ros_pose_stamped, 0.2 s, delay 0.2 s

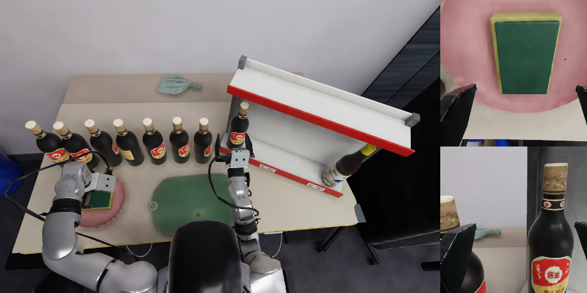R 403 -95 226, 98 5 20, 5 -100 -1, 81. L 276 350 83, 0 10 -99, -100 -1 0, 81. Camera 12 15 855, 49 -10 -87, -5 -100 8
right_pose: {position: {x: 0.4030, y: -0.0949, z: 0.2257}, orientation: {x: -0.631, y: -0.012, z: -0.775, w: 0.022}}
right_gripper: {position: 0.0810}
left_pose: {position: {x: 0.2760, y: 0.3500, z: 0.0830}, orientation: {x: -0.709, y: 0.703, z: 0.038, w: 0.036}}
left_gripper: {position: 0.0806}

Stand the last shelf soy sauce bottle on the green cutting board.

right_pose: {position: {x: 0.4240, y: -0.1209, z: 0.2263}, orientation: {x: -0.638, y: 0.062, z: -0.764, w: -0.072}}
right_gripper: {position: 0.0818}
left_pose: {position: {x: 0.2751, y: 0.3525, z: 0.0810}, orientation: {x: -0.712, y: 0.700, z: 0.041, w: 0.035}}
left_gripper: {position: 0.0818}
